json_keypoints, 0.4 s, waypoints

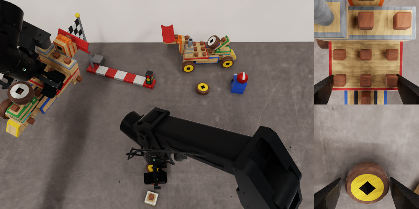R 283 -9 18, 0 0 -100, -100 -1 0, 60. L 426 263 262, 44 -1 -90, -44 -87 -21, 77. Camera 19 -5 714, 58 -3 -81, -4 -100 0
{"right": {"points": [283.0, -9.0, 137.9, 323.0, -9.2, 17.8, 242.8, -9.7, 17.9]}, "left": {"points": [373.2, 264.8, 369.4, 404.8, 220.7, 251.8, 447.9, 305.7, 271.8]}}

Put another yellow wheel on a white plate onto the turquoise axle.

{"right": {"points": [282.4, -9.0, 136.8, 310.5, -9.7, 16.5, 252.0, -10.1, 17.0]}, "left": {"points": [373.2, 264.9, 369.4, 407.6, 226.5, 253.2, 444.9, 300.0, 270.5]}}
